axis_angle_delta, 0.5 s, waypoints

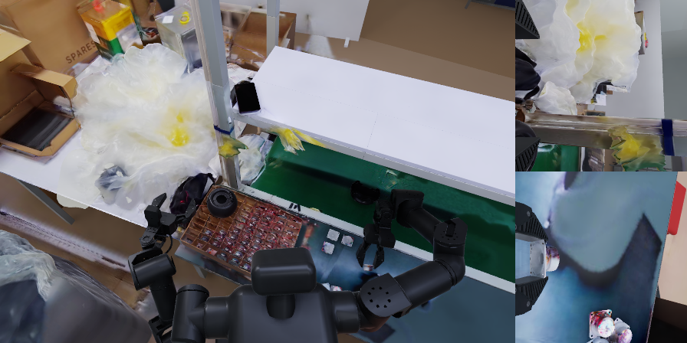R 235 -389 49, -50 9 -86, 20 98 -1, 44. L 485 337 250, 93 -26 -26, -28 -96 -3, 108. Camera -156 47 1299, 57 -1 -82, -5 -100 -2

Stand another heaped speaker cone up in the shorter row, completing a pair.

right position: 1.7 2.8 3.6; rotation: -0.30 -0.94 -0.18 20.1; gripper: 3.3
